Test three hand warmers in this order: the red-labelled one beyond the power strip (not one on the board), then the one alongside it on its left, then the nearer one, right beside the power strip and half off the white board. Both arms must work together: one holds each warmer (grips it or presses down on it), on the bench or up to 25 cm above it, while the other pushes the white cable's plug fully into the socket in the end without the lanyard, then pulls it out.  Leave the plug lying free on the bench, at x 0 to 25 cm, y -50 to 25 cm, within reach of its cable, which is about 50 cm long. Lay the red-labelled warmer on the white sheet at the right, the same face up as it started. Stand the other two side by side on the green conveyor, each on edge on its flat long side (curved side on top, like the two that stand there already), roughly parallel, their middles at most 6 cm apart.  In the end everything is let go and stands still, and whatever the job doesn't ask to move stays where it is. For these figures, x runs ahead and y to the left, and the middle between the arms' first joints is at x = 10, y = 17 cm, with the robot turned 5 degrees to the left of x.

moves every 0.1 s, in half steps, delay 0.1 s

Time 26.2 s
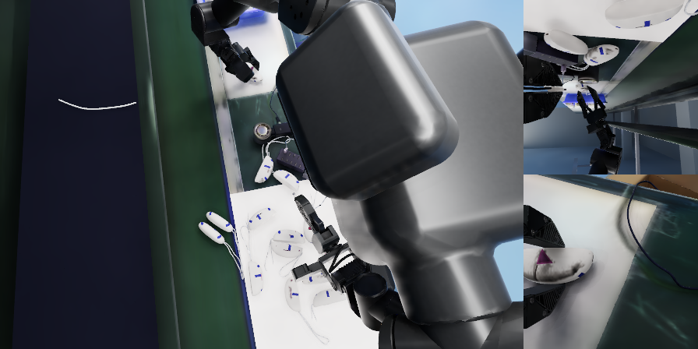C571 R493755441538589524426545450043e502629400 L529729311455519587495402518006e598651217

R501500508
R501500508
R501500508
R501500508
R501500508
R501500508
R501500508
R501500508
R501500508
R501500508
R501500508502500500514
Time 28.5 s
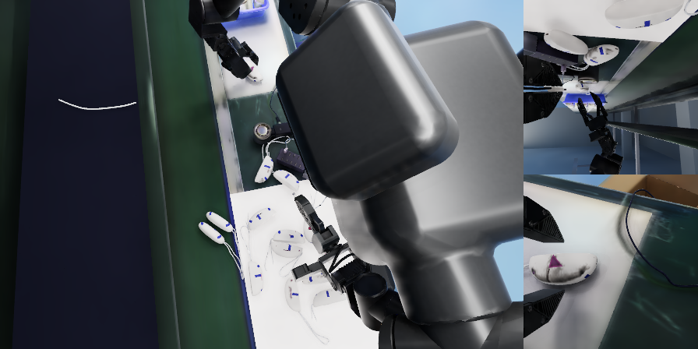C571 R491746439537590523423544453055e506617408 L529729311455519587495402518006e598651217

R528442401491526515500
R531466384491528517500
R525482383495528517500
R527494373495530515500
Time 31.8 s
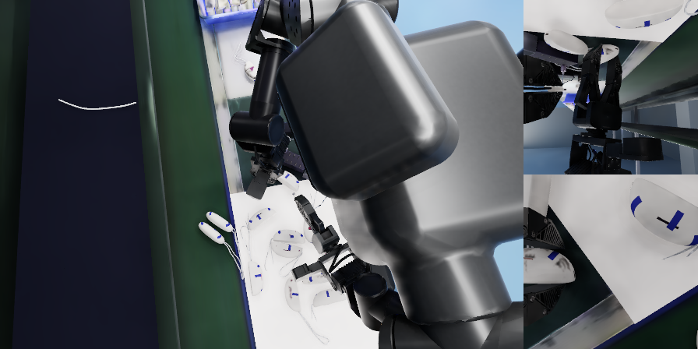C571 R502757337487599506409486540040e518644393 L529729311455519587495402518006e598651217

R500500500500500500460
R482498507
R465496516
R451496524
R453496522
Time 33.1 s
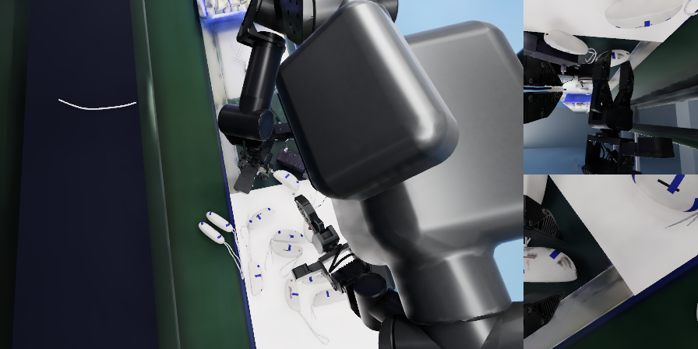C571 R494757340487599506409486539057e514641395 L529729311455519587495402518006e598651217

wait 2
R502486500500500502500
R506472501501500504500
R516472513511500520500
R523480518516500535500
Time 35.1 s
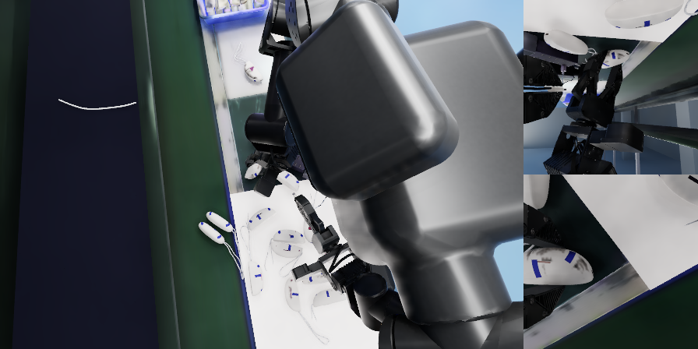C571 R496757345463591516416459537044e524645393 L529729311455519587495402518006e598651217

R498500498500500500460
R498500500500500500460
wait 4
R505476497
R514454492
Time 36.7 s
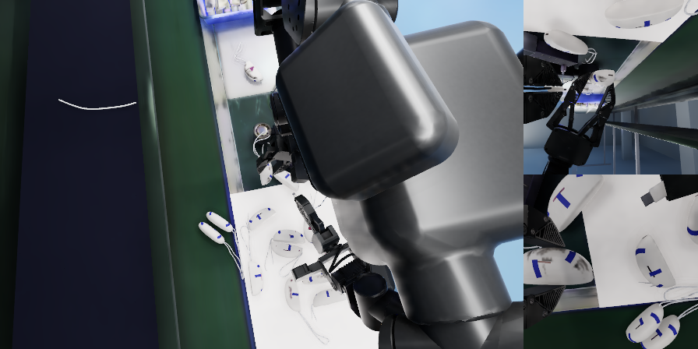C571 R506741335461590483410459488044e515629405 L529729311455519587495402518006e598651217

R539474485490436500490
R534478490492436501490
R532478491498462500490
R527474486500490500490e511496506
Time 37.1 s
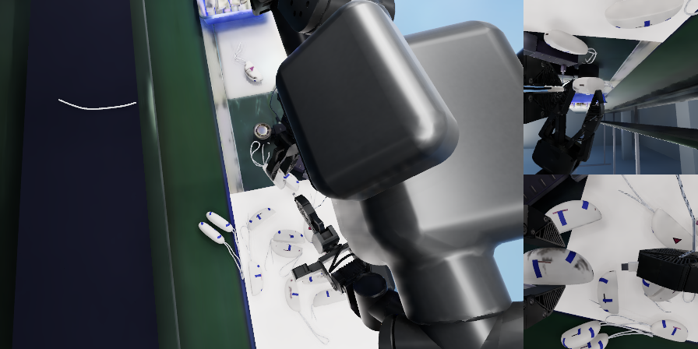C571 R514736330474588462423457453044e511619409 L529729311455519587495402518006e598651217

R520478479e514504502
R513492494
hold
hold
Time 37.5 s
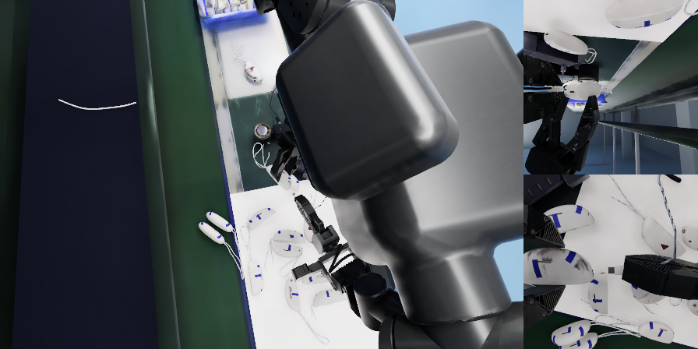C571 R517733328475588460425456451044e512619410 L529729311455519587495402518006e598651217

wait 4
L490498508
L485496516
L483492515
L487496516
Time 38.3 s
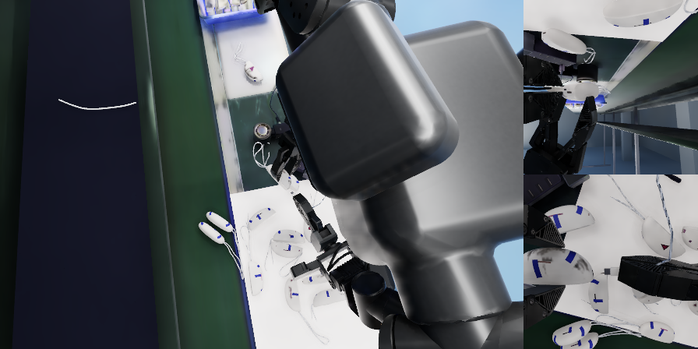C571 R517733328475588460424456451044e512618410 L528729312455519587495402519006e597651218

L489500514
L489502514
L489502514
L489502514
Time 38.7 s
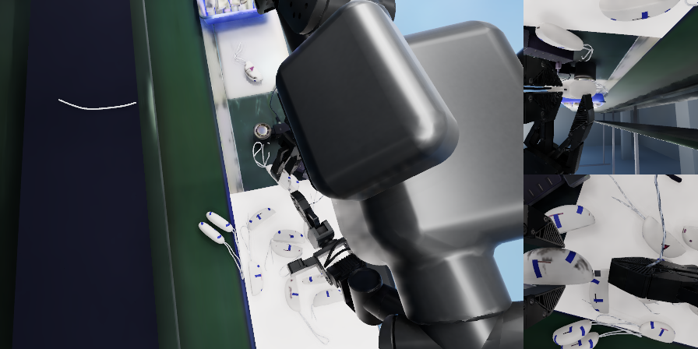C571 R517733328475588460424456451044e512618410 L526729315455518587495402518006e596652219

L489504514
L492502511
L495502507
L497500504
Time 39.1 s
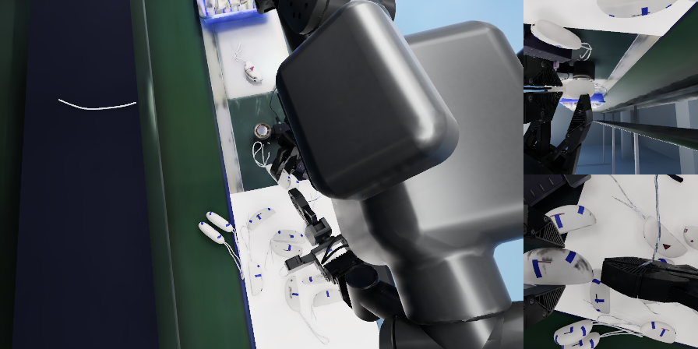C571 R516733328474588461424456451044e512618410 L525730316455518587495402518006e595653221

L497500504
L497500504
L497500504
hold
R503500496
R503500496
R503500496
R503500496
R503500496
R503498496
hold
L505496493
L511494484
L516494477
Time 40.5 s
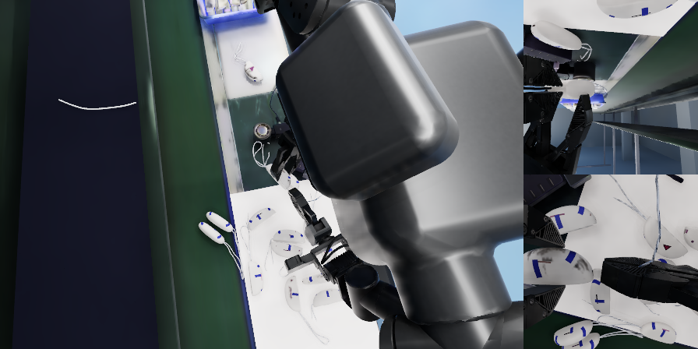C571 R517733328475588460424456451044e512618410 L525730316455519587495402519006e596653220

R497502504 L519496475
R482506521 L521496473
R467506535504504501490 L523498474
R449506536504526487490 L516500480
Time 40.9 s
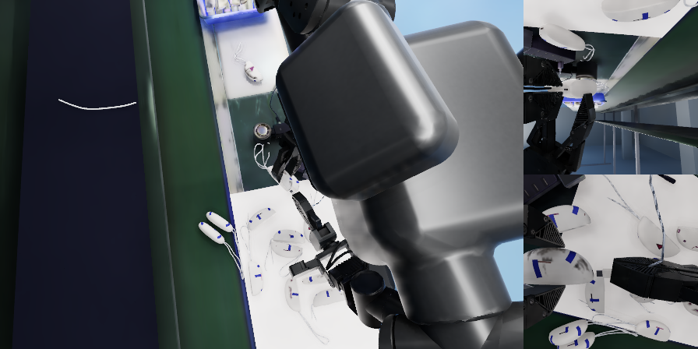C571 R517732328476588459424457452044e512617410 L528728312455518587496402518006e598651218

R439506524504544476490 L508500489
R420496504502550476490 L501498494
R420498504501552474490 L503500496
R418498506501552474490 L503502494
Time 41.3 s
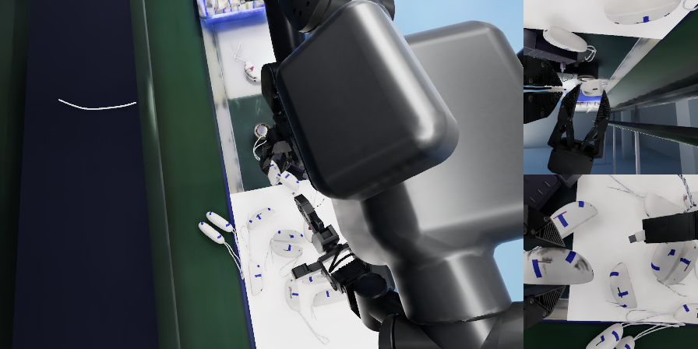C571 R509734332484593468406476477044e510614411 L529728311455518587496402518006e598650216

R417500512503552474490 L503502494
R415502509503552474490 L503502496
R415506507500552476490
R417510508492554476490
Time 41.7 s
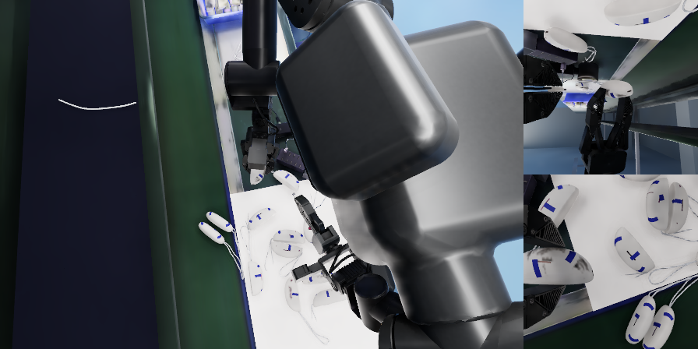C571 R497734333496596473401500515044e506613410 L529728311455519587495402518006e598650216

R421514510486554477490
R425518519484554477490
R431522522484554475490
R433524523486554475490e505518495
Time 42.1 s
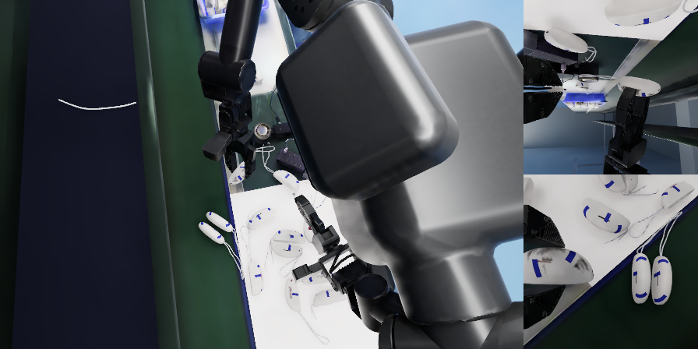C571 R484736332502592461416523550044e504613409 L529728311455519587495402518006e599650216

R434522515484554475490e503526492
R439522511483554473490
R440524516485554473490
R437522509482554476490
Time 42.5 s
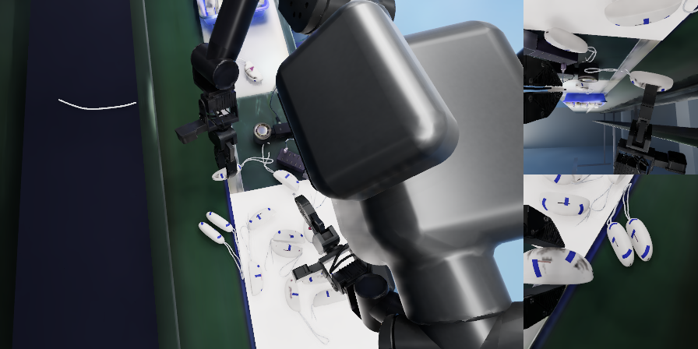C571 R473740333503586449448545572044e504618407 L529728311455519587495402518006e599650216

R440524506480552478490
R445526502475552483490
R448524497472554489490
R456528496472554489490
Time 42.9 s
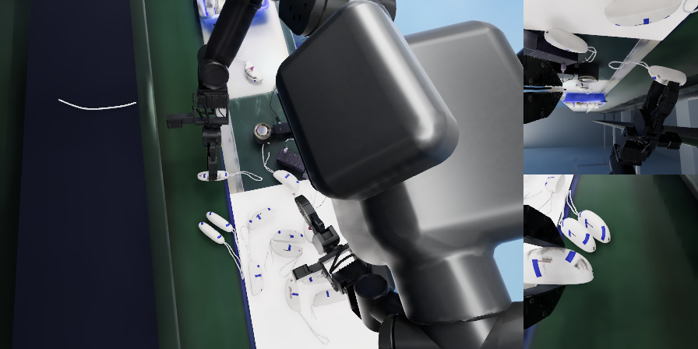C571 R461744332492575434484564575044e504625403 L529728311455519587495402518006e599650216

R459528493472552489490
R461526493472554489490
R465526492470554488490
R473538489481534493490e522558459
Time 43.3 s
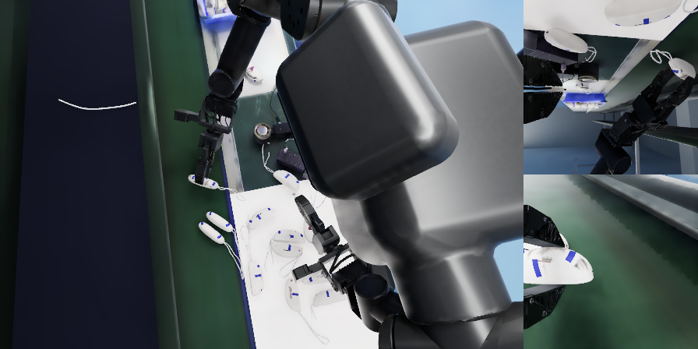C571 R452748329469560426517580558044e508634398 L529728311455519587495402518006e599650216

R475546483492516497490e507556448
R474534487496508499490
R483528491
R488514500
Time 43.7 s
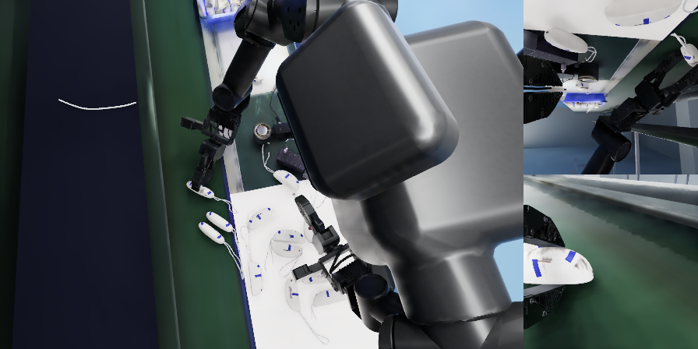C571 R448756325462556426525583550044e509644390 L529728311455519587495402518006e599650216

R494504501
R495500505
R497498506
R497498506
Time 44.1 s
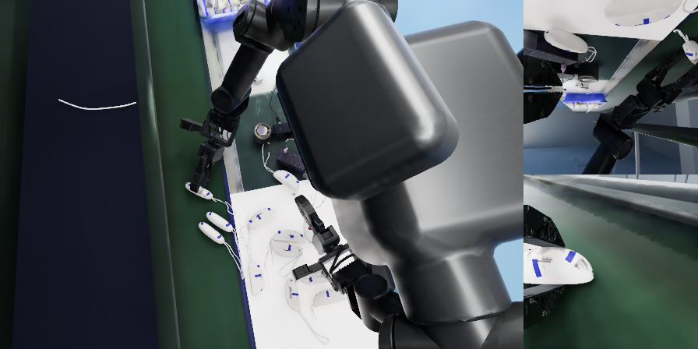C571 R447757325462556426525583550044e509645388 L529728311455519587495402518006e599650216

R497498506
R497500506
R497500506
hold
hold
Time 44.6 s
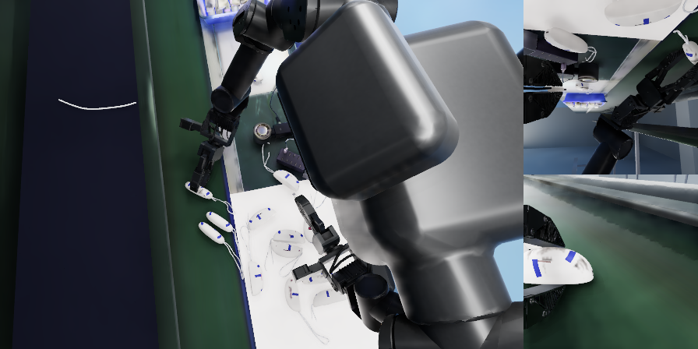C571 R447757325462556426525583550044e509645388 L529728311455519587495402518006e599650216

hold
hold
R498498498500500500514
R499496496500500500505
R497494493500500500510
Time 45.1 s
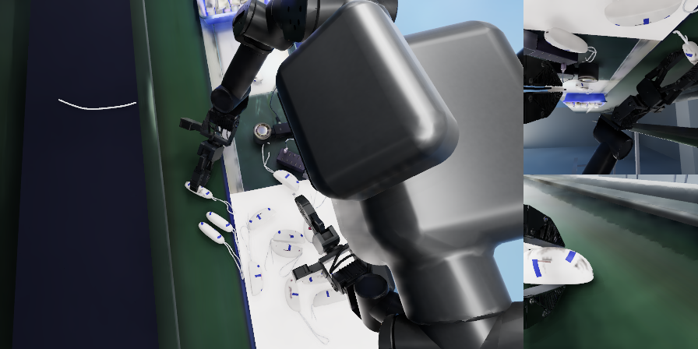C571 R447757325462556427525583550047e509645389 L529728311455519587495402518006e599650216

R495494493500500500506
R500496502500500500505
R504498511
R507498518
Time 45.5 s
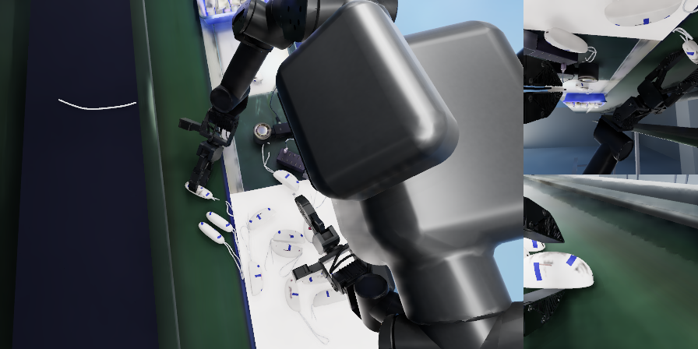C571 R447756325462556426525583550054e509644389 L529728311455519587495402518006e599650216

R511500518
R519486530
R529474544
R539472544510480502500
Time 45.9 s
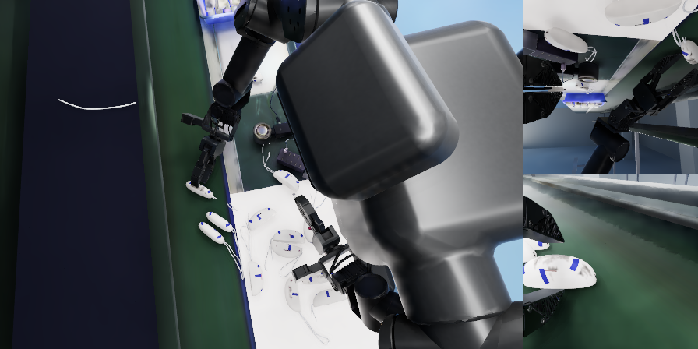C571 R449754330462556426525583550054e509641393 L529728311455519587495402518006e599650216

R547474531517460505500
R545468520521448508500
R547468519523442506500
R546466516525440509496
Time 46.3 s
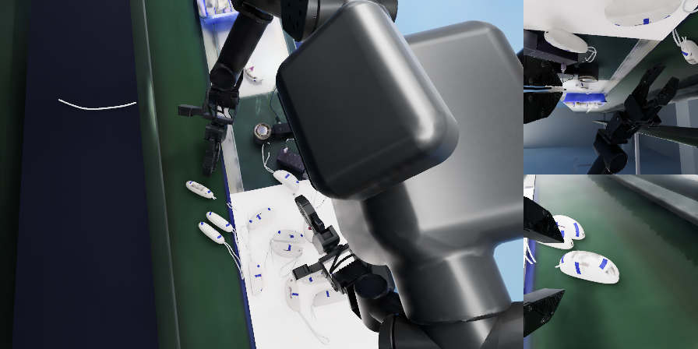C571 R460748336483565426505576565054e508632401 L529728311455519587495402518006e599650216

R542466516525442510500
R547468508520442512500
R550470503518440513500
R556472496517440517500
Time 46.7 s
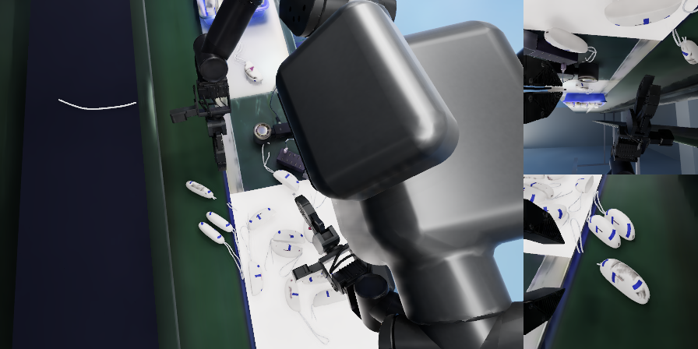C571 R470743340508577436469563572051e505622405 L529728311455519587495402518006e599650216

R557472490515440519500e505476515
R561472489515440517500e508482512
R559472486515442519500
R561474487513442519500
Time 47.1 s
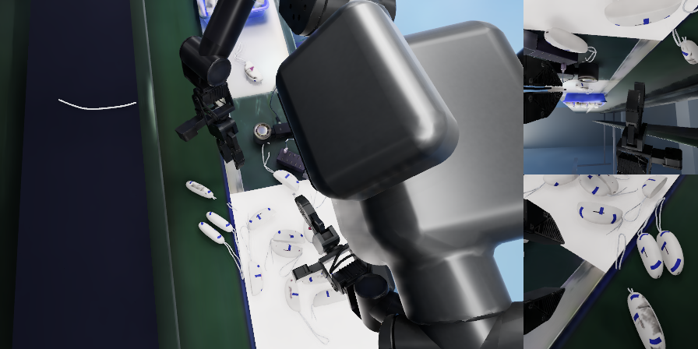C571 R482738340522586454433547557051e505617407 L529728311455519587495402518006e599650216

R563478487515440517500
R563486487513440521500
R562492481506438523500
R572500484504440521500
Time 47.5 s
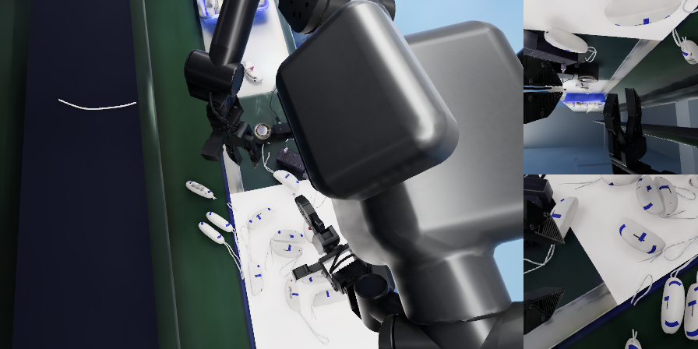C571 R493735339523594475408529526051e504616408 L529728311455519587495402518006e599650216

R576502485505440519500
R578504483505440519500
R578506481505440519500
R578510483505440519500
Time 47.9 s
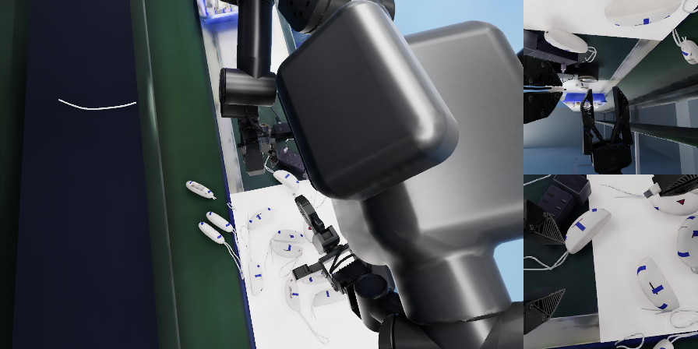C571 R505736338514598489402512484051e505619406 L529728311455519587495402518006e599650216

R578514483503440519500
R577520487498440520500e504536480
R575526491496438520500e505534481
R575530501497446516500
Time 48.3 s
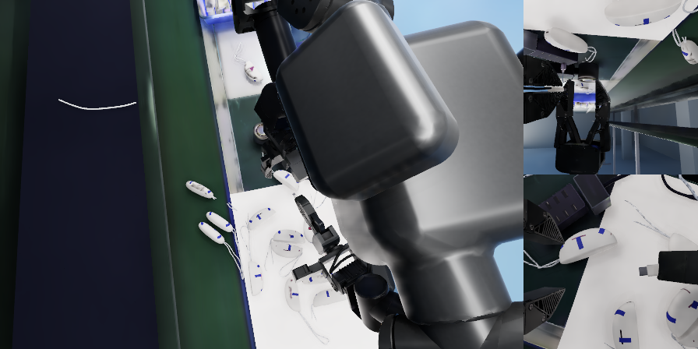C571 R516739335498600492417494444051e504626402 L529728311455519587495402518006e599650216

R565530501498450514500
R538520501498468510500
R524512500499484504500
R507504497500494502500
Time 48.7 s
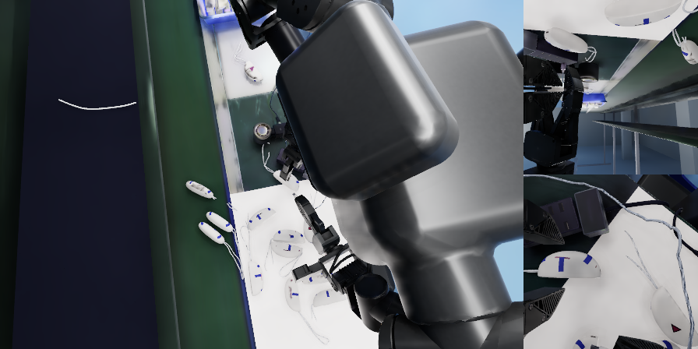C571 R526744335492599489437487424051e504631399 L529728311455519587495402518006e599650216

R502502498
hold
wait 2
R501522494500502500500
R501542492500506500500
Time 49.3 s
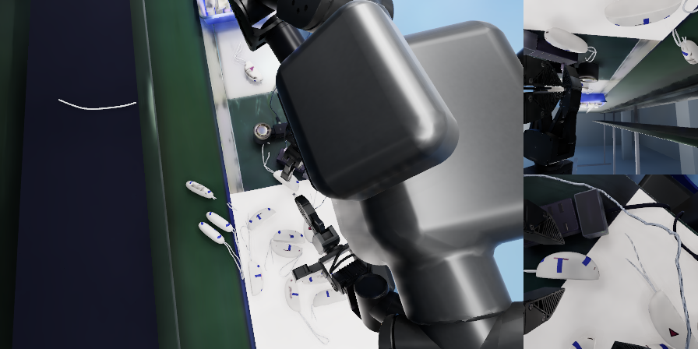C571 R526745335492599490438487423051e504632398 L529728311455519587495402518006e599650216

R500546490
R499542492
R497538493
R497536493
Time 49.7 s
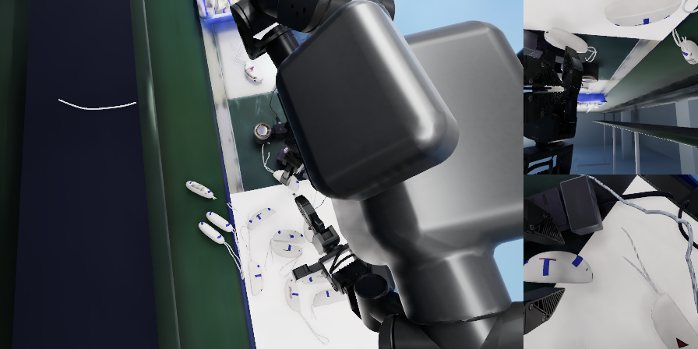C571 R526753334492599490436487424051e505637395 L529728311455519587495402518006e599650216

R499520496500502502460
R501506496500502502460
R503500496498500500460
R503500496498500498460
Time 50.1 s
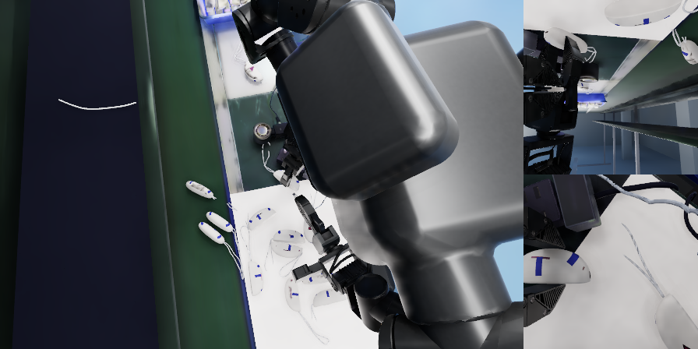C571 R525757334491599490436486425041e506639393 L529728311455519587495402518006e599650216

R503500496500500498460
R500500498500500500460
R487496481
R474492465
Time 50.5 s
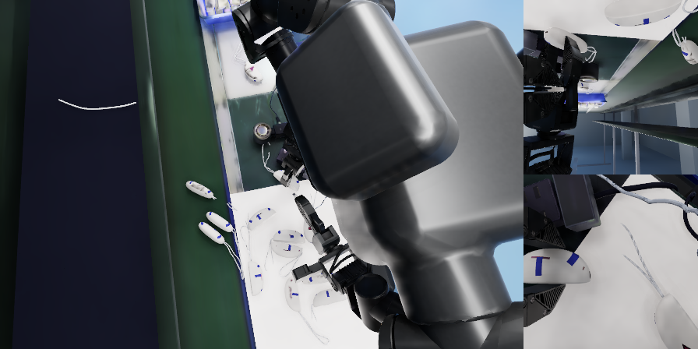C571 R525757333491599490436487425041e505639393 L529728311455519587495402518006e599650216

R475492467
R483496479
R499498496500500500517
R498498498500500500517
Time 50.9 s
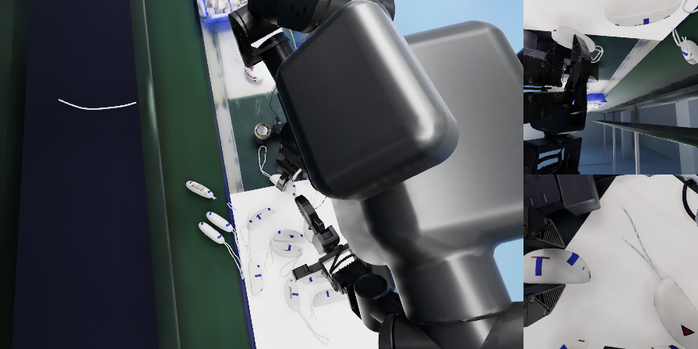C571 R522756329491599490436486424041e504639392 L529728311455519587495402518006e599650216

R498498498500500500515
R500498498500500500507
hold
hold
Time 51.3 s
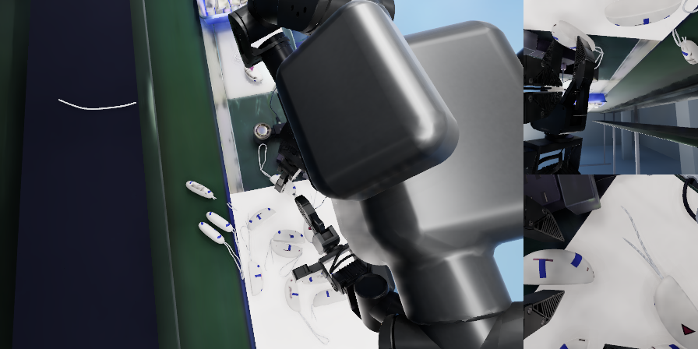C571 R522756329491599490436486424057e504639392 L529728311455519587495402518006e599650216

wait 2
R502488500498500502500
R503474505495500503500
R506474511483502513500
R508480514471502525500
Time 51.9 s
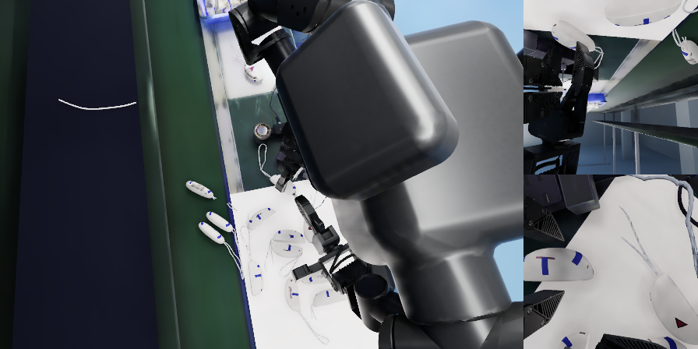C571 R521752328487598485437480425057e505638394 L529728311455519587495402518006e599650216

R522488524476500520500
R524496527483500513500
R509500516493500507500
R506504513
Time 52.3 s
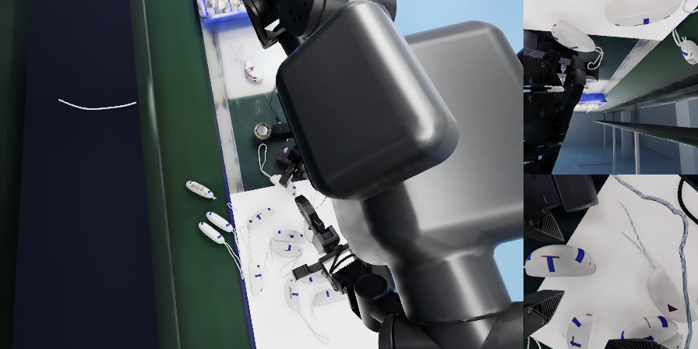C571 R524749330474591469441459431057e512634400 L529728311455519587495402518006e599650216

R499502506
R497500504
R497500504
R499502504
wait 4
R496512497500496500494
R494524491500494500494
R489532484500496502495
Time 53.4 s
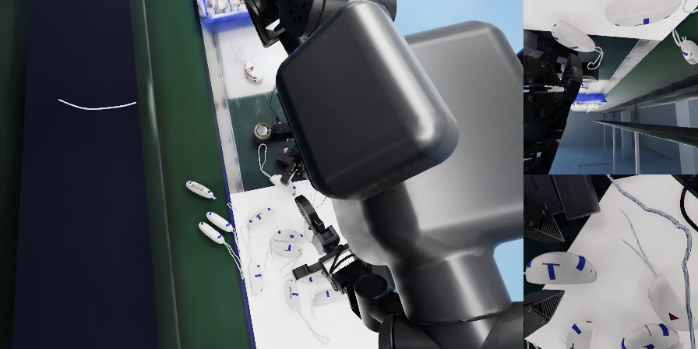C571 R524751331475592469442460429055e512635400 L529728311455519587495402518006e599650216

R487536481
R494522487498498500460
R497506491498498500460
R501500496500500500460
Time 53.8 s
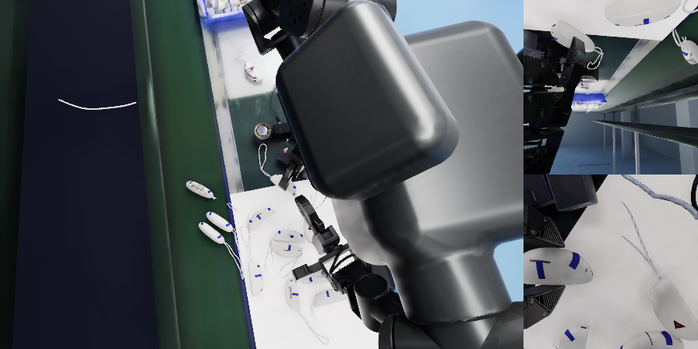C571 R522757329474591468443459429044e511638397 L529728311455519587495402518006e599650216

R500500498500500500460
R500500498500500500460
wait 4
R506476503
R509454508
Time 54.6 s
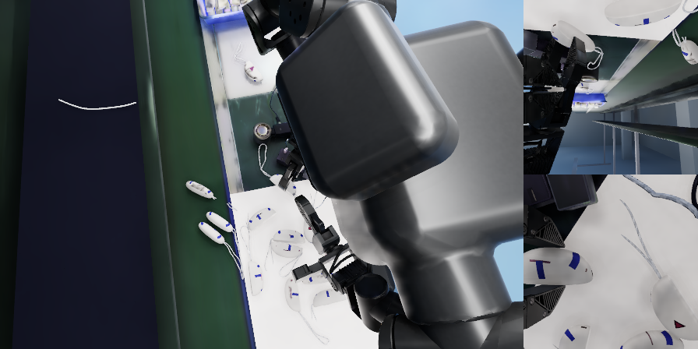C571 R522756329474591468443459429044e511637398 L529728311455519587495402518006e599650216

R504438513497506495490
R494434513495512493490
R467426504488528488490
R452420496481542482490
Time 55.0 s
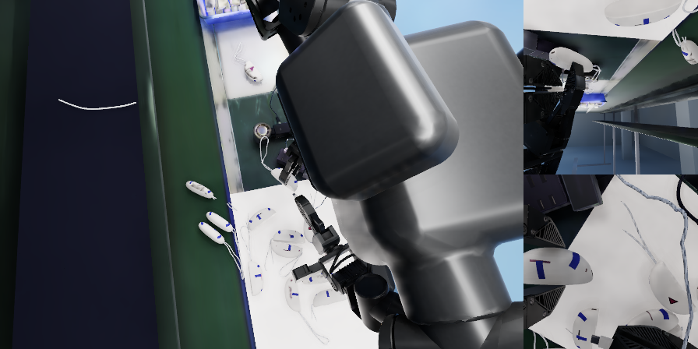C571 R522744330477592468436460434044e511629404 L529728311455519587495402518006e599650216

R454430482487528494490
R480448476496510499490
R505474483
R503490494
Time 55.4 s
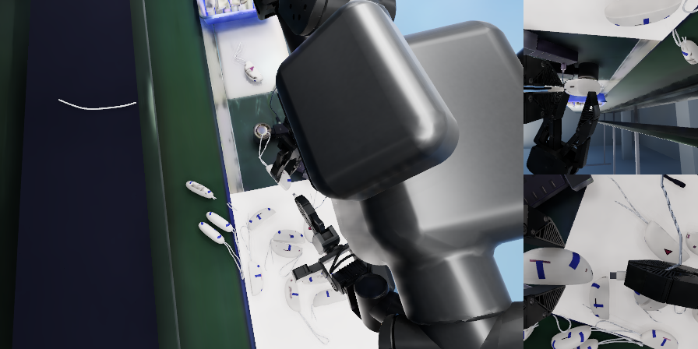C571 R517733327477591465424460448044e512621409 L529728311455519587495402518006e599650216

hold
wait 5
L492500509503498496495
L485502516505498493495
L483502515505498495495
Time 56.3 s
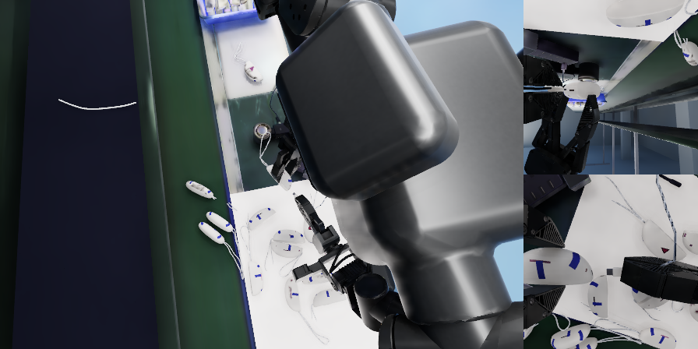C571 R517732327477591465424461448044e512621409 L529729311455518587493402517006e598650217

L483500513
L487500514
L487500514
L489502514
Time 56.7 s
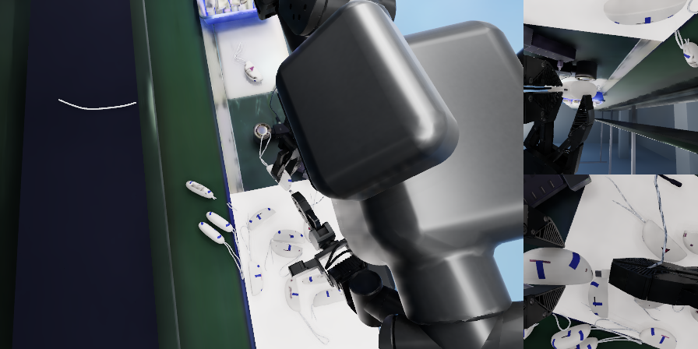C571 R517732327477591465424461448044e512621409 L527729314455518587492402516006e597652219

L487502514
L487502514
L492502509
L495500505
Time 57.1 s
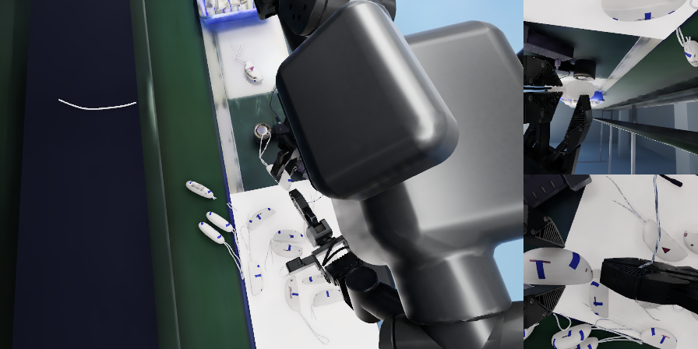C571 R517732328476591465424461448044e512621409 L525729316455518587492402515006e596653220

L495500503
L495500503
L495500503
L495500503
L497500504
R503498496
R503498496
L496500501
L496498501
R503498496 L498498502
R503498496
R503498496
R503498496
R503498496
R503498496 L503498492
R503498496 L511496484
L516494477
L519496475
R482504521502504500490 L521498473
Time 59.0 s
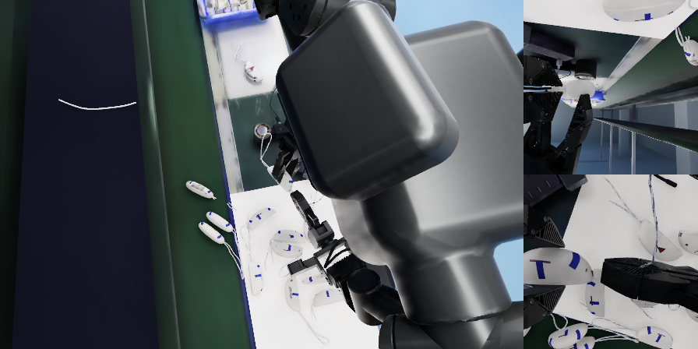C571 R518731326477591464424460448044e512620409 L526728314455517587492402516006e597652219

R470506533502506498490 L521498473
R446508539508528489490 L514500480
R437506532512548480490 L508498491
R427496513510554477490 L503498496
